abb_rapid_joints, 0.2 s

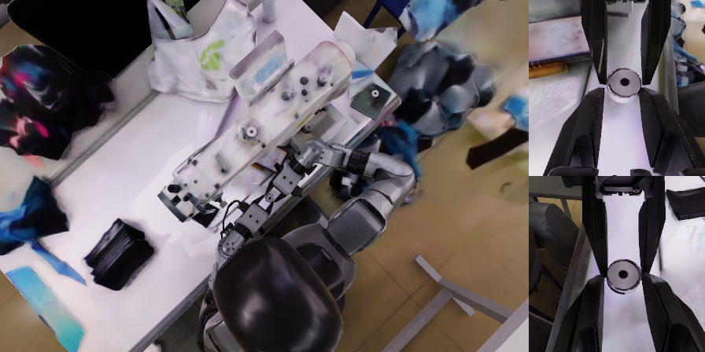R joints -4 -53 21 -18 16 -8 65, 128 -72 68, -12 86 -50, 99 13 -1, 25. L joints -9 36 -44 -45 -4 44 -31, 126 -50 64, 12 -85 -51, -99 -15 0, 24. Camera 147 -59 792, 5 -4 -100, -66 -75 0
T_ROB_R: MoveAbsJ [-4.2,-53.4,21.0,-17.8,15.5,-7.5,65.5], vmax, fine, tool0;
T_ROB_R: g_MoveTo 24.6;
T_ROB_L: MoveAbsJ [-9.2,35.7,-44.1,-45.4,-4.1,43.9,-30.8], vmax, fine, tool0;
T_ROB_L: g_MoveTo 24.3;

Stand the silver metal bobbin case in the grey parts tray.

T_ROB_R: MoveAbsJ [-4.3,-53.4,21.0,-18.0,15.5,-7.4,65.7], vmax, fine, tool0;
T_ROB_R: g_MoveTo 18.3;
T_ROB_L: MoveAbsJ [-9.6,35.6,-44.3,-45.9,-4.0,45.3,-30.5], vmax, fine, tool0;
T_ROB_L: g_MoveTo 46.0;
